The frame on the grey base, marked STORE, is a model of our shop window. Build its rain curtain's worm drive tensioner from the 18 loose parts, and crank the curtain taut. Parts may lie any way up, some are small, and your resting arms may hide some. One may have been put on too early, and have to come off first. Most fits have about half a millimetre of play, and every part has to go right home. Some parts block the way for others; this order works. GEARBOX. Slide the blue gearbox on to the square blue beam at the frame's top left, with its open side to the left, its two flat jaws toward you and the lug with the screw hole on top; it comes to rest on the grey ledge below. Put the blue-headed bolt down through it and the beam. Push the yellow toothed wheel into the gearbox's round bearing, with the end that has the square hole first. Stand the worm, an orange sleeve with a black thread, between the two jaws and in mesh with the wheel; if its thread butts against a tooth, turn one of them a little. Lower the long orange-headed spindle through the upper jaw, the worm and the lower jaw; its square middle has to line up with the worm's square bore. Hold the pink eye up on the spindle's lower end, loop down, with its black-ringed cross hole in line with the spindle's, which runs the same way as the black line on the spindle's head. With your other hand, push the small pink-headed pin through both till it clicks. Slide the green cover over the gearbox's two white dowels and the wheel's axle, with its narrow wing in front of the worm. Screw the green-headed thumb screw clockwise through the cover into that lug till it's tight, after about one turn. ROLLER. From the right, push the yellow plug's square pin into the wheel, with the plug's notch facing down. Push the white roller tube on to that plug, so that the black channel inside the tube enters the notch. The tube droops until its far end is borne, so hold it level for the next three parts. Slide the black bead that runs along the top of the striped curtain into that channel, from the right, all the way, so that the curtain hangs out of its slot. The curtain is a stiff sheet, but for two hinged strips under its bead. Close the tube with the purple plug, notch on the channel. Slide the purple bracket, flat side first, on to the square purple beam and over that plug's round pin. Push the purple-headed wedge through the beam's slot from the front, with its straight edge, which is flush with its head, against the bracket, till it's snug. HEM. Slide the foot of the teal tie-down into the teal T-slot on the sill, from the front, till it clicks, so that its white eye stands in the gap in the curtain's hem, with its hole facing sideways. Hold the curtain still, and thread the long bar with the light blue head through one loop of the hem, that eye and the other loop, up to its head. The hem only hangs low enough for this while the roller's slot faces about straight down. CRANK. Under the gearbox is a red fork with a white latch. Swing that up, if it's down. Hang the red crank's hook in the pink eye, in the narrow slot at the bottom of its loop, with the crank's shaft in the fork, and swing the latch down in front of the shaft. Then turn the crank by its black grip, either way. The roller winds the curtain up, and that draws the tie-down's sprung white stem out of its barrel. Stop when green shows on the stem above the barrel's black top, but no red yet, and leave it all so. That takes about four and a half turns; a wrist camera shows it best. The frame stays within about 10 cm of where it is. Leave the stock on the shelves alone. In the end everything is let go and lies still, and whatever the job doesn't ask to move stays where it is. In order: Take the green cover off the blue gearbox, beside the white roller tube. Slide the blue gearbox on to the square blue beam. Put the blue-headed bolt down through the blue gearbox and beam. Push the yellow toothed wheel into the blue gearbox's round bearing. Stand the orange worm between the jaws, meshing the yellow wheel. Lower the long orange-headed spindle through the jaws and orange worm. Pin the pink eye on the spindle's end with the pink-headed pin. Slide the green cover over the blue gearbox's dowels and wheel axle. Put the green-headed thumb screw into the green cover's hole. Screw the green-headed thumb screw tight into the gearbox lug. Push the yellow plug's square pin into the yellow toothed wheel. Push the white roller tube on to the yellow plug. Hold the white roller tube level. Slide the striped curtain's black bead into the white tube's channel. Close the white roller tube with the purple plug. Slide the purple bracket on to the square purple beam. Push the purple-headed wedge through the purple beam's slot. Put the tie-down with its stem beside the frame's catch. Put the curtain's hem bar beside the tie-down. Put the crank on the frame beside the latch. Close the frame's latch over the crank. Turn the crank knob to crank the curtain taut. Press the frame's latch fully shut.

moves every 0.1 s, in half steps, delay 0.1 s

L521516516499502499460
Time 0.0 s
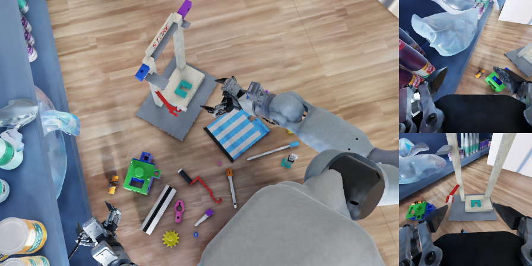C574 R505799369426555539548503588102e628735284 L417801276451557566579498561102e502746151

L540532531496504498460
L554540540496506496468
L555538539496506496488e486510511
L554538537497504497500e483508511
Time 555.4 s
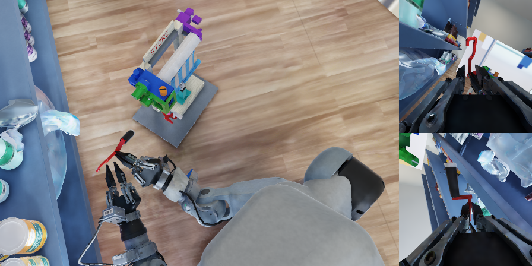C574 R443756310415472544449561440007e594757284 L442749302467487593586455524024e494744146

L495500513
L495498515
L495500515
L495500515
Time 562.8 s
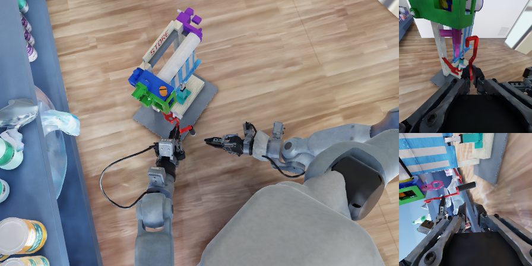C574 R505811331408533520528593476018e632717314 L486798343520540589598485485007e471758185

L506536533486516511494e449494559
L500528530488514511494e447490555
L502520523493512507494
L494516517491510505494
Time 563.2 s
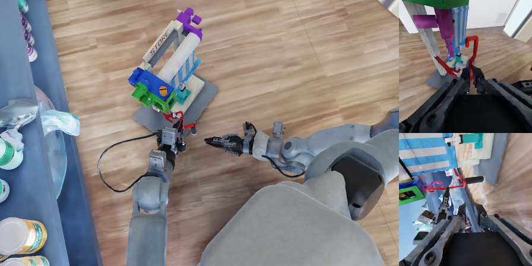C574 R505811331408533520528593476018e632717314 L487804348526548584596489476007e463757195

L491512514491510505494
L487506515494508505494
L487508512496508504494e462484527
L491508511494508503494e460482527
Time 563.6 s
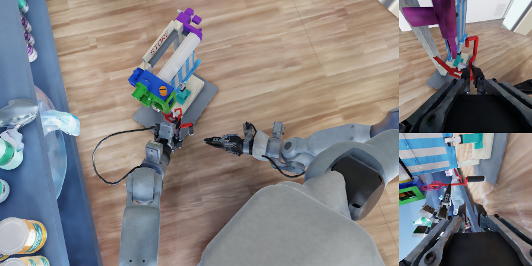C574 R505811331408533520528593476018e632717314 L485806351530553579595489471007e458755201

L487508509494508505494
L488508508494508505494
L491506505496504504494
L496502504
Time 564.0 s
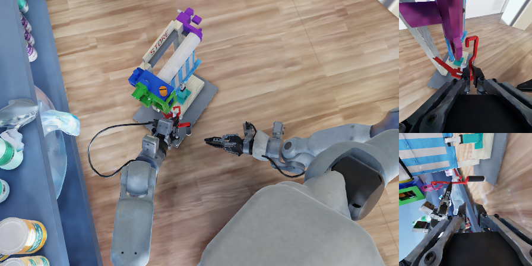C574 R505811331408533520528593476018e632717314 L483807352532556576594491467007e454753205

hold
hold
hold
L489498502510500490494
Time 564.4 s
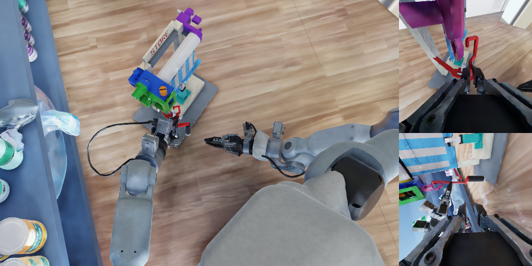C574 R505811331408533520528593476018e632717314 L483807352532557576594491467008e453753205

L480496502519502479494
L468512498517500484494
L466520499516496491494
L477522502514498503494
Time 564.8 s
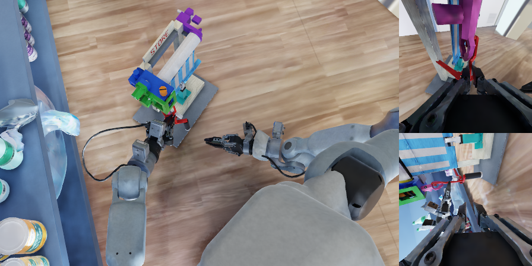C574 R505811331408533520528593476018e632717314 L479806354538541583592487464008e453753204

L484526504512500513494
L494516505509500513494
L496514501505500509494e489494502
L499510501504500507494e487494504
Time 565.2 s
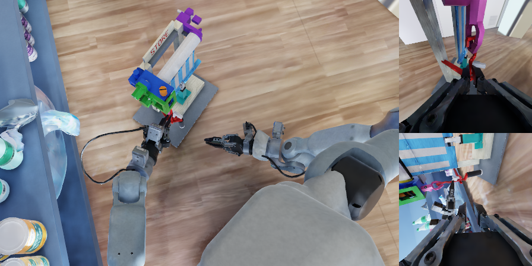C574 R505811331408533520528593476018e632717314 L477810355534538586593496464008e454753204

L497512500504502507494
L497512500504502507494
L497514500
L499512501
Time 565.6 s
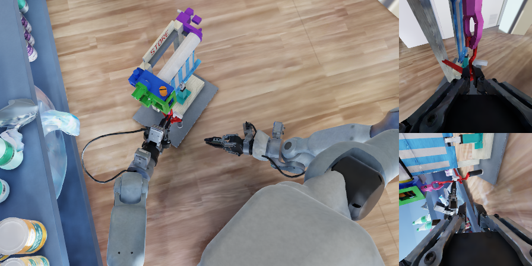C574 R505811331408533520528593476018e632717314 L477812355533538586593501463008e453753204

L499506501
hold
hold
hold
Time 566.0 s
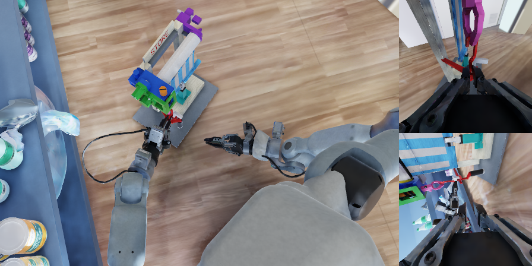C574 R505811331408533520528593476018e632717314 L477813355533538586593501463008e453753205

L500500500500500500514
L500500500500500500510
L500500500500500500508
hold
hold
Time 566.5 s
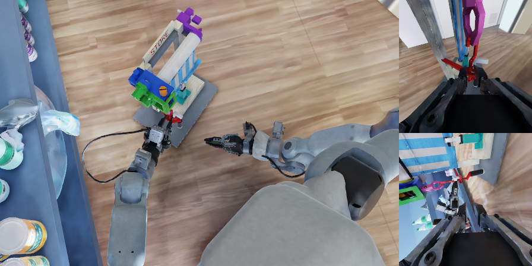C574 R505811331408533520528593476018e632717314 L477813355533538586593501463017e453753204

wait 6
R497500506514498495507 L496498493
R493498510530494488507 L495494486
R488496508534492484505 L492492480
R488494508534494484500 L492492477
R487494507533494485500 L491494467499486493500
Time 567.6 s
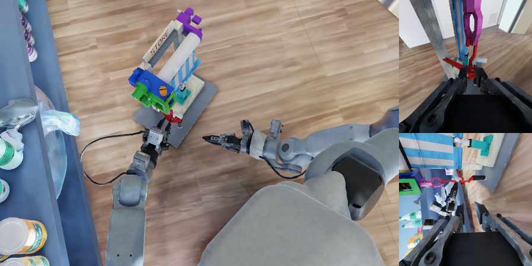C574 R503811334411537525538592499024e631716315 L475811352533538586593502463017e453753200

R487494507533494485500 L490498457498472486500
R488494508533494485500 L493502443495468483500
R488494508533492485500 L488498440495468483500
R488496508534492484500 L478494438496466484500
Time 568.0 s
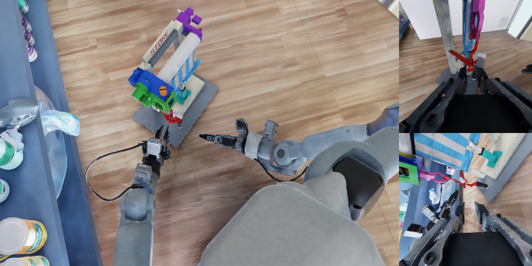C574 R501810336414540531548585523024e630717316 L472811343518538591598491484017e458754188

R488496511534494484500e497510494 L477494434498466483500
R487494507533494485500e498514489 L475496430496468481500
R488494508533496485500 L470498430495468483500
R494498505519496491500 L480496456497480491500
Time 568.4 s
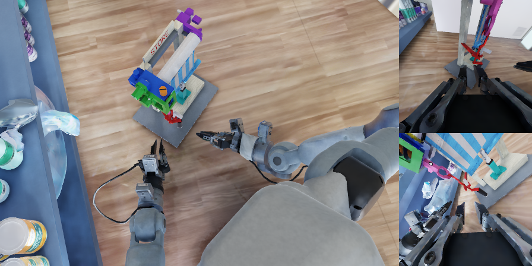C574 R499809339417541538556569546024e629719316 L466811330500539592598480509017e466754175

R491498503517496492500 L483496456497482491500
R493498507527494488500e499516482 L471496442498474489500
R491498503520496492500e504518475 L478500450496480490500
R497500506519498491500 L480500450498482489500
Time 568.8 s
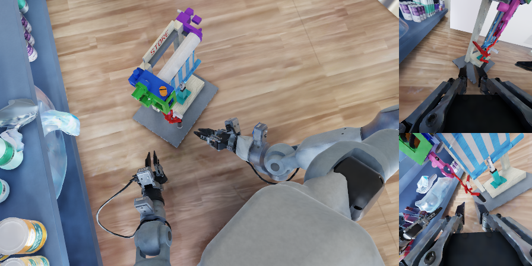C574 R497809339418540542558559556024e628721315 L462811321490542590594474522017e471752166

R497500508526496487500 L466496444498476489500
R493498504520496489500 L473502445496478490500
R491498503517496492500e499516479 L477498453499480490500
R494500503520496492500e501518475 L473496451499480490500
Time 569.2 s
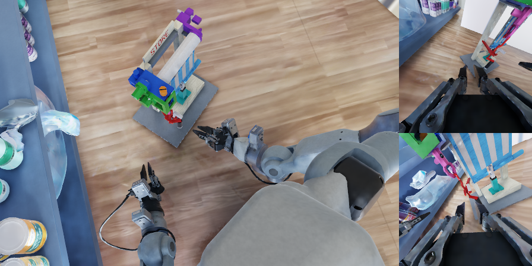C574 R495808341420539546560544567024e627723312 L456810311480544588587467537017e476750159

R500502506519498491500 L475500450497482491500
R501506504514498492500 L483498464497488494500
R493502504520496489500 L492498483499494499500
R493502507530496485500 L497498494
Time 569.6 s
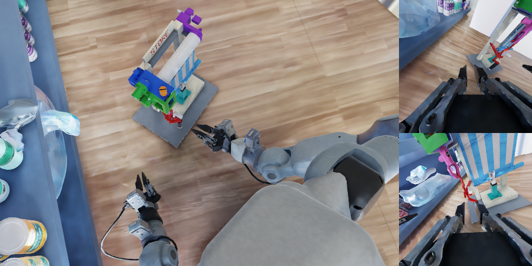C574 R495808342422538550561530573024e627727309 L453810304474546585582464545017e479748154

R491502508533494485500e489524483
R490506507532494484500
R493506512533496483500
R491504511534494484500
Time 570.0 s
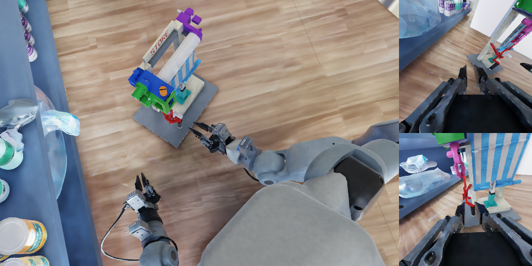C574 R493808345424533556560505580024e624731307 L453810304474546585582465545017e479748154

R491506508534494484500
R494508508535494481500
R491508508533494483500
R491506508534494484500
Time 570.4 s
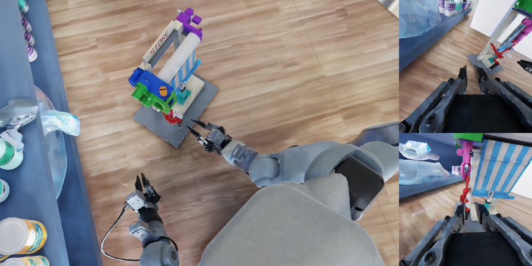C574 R491808347425527560556478580024e621734306 L453810304473546585582465545017e479748154

R496508504520496489500
R500508500504500496500
R501504499
hold
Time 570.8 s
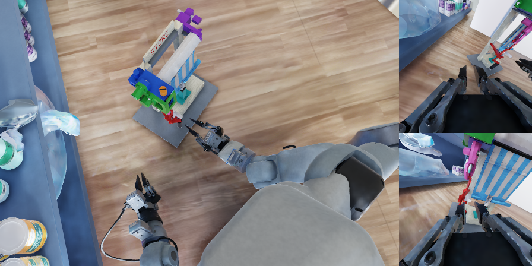C574 R490808347425525561554469578024e620736306 L453810304473546585582465545017e479748154

hold
R501504499
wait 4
R491504508
R481508518497498503500
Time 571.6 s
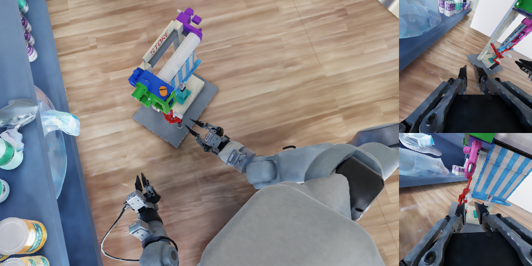C574 R490809347425525561554468578024e619736306 L453810304473546585582465545017e479748154

R478506523
R482504522
R485504517499500501500
R490502510
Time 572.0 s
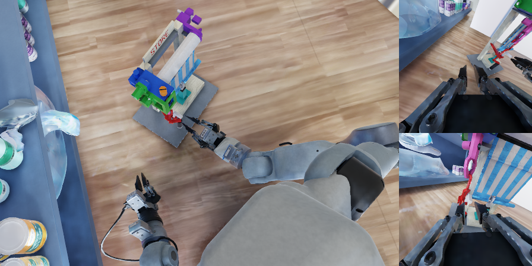C574 R486811350424526560553471579024e617738307 L453810304473546585582465545017e479748154

R491500511
R488500511
R487502512
R487502512
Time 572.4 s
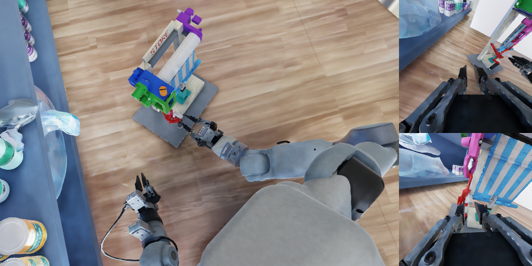C574 R484811352424525560553471580024e615739307 L453810304473546585582465545017e479748154

R491502511
R496500507
hold
hold
